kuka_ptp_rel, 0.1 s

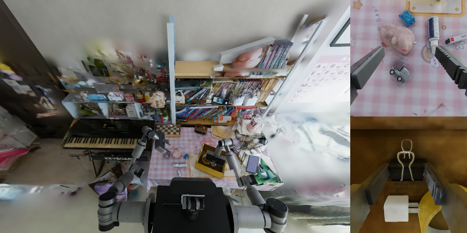R joints 146 -85 -109 -59 29 120 -139, 405 -234 28, -18 9 -98, 39 92 1, 39. L joints -135 -94 117 -88 -44 107 39, 498 135 187, 5 -50 -87, -100 -9 -1, 61. Camera -112 44 1203, 70 4 -72, 4 -100 -2

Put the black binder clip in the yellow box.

R: PTP_REL {A1 0.08, A2 -0.13, A3 0.00, A4 0.28, A5 -0.05, A6 -0.02, A7 0.11}
R: GRIP(22.0)
L: GRIP(61.1)
